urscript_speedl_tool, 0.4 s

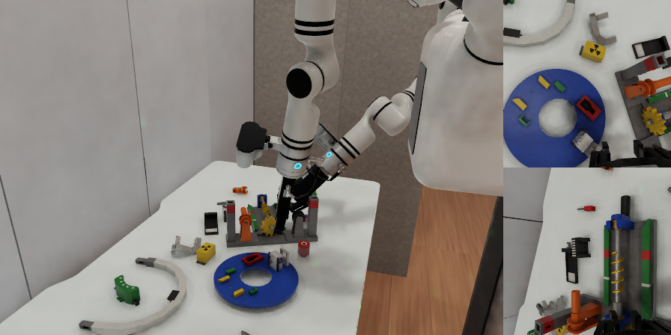R 75 448 863, -71 70 -9, 70 71 8, 21. L 58 409 723, -11 96 26, 12 -25 96, 36. Camera 515, 0 37 93, 100 0 0

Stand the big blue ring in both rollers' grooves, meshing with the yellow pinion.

speedl(in_tool([0.000, 0.000, 0.000, 0.00, 0.00, 0.00]), a=5) # right
rq_move(172) # right
speedl(in_tool([0.000, -0.028, -0.009, 0.24, -0.10, -0.66]), a=5) # left
rq_move(111) # left
